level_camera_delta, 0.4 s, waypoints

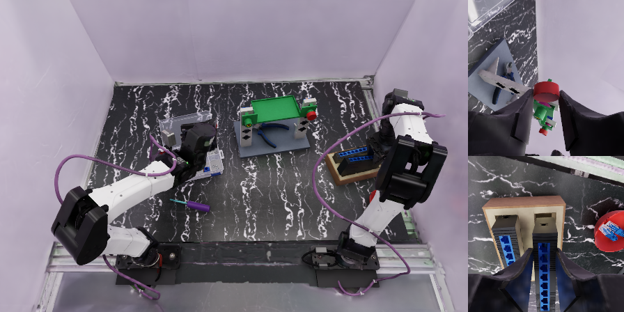R 457 844 492, 29 96 -2, 24 -10 -97, 27. L -86 725 544, -2 40 92, -4 -92 40, 30. Camera 939, -2 86 51, 100 2 0

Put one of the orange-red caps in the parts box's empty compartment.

R504497497507499501487 L443503497467502497488
